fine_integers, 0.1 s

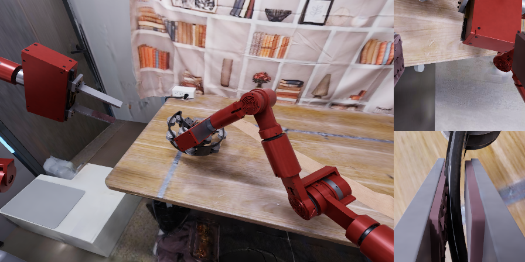R 548 63 108, 35 62 -71, 80 -59 -12, 6. L 478 212 279, 8 -84 -53, -10 -54 84, 56. Base. Head 0 39. Camera 109 0 512, 78 0 -63, -1 -100 0
54778,6292,10793,-23072,-10894,-8643,635,47761,21185,27918,21368,-627,1492,5576,0,0,0,-1,6811

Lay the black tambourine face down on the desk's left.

53366,5012,8289,-23011,-13073,-7823,0,47779,21176,27912,21367,-620,1496,5607,-6,-22,0,0,6785
